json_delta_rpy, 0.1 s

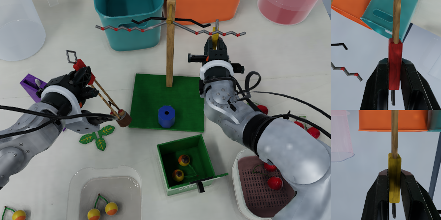R 480 -172 200, 97 -14 -19, 14 99 -2, 12. L 416 97 212, 88 -29 -39, 9 89 -44, 12. Camera 80 -32 682, 45 -4 -89, -9 -100 0

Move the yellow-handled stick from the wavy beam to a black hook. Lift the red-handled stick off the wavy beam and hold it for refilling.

{"right": {"grip": 0.00}, "left": {"position": {"x": -3.4, "y": 0.4, "z": -1.2}, "rotation": {"roll": -3.4, "pitch": 2.4, "yaw": 0.0}, "grip": 0.00}}
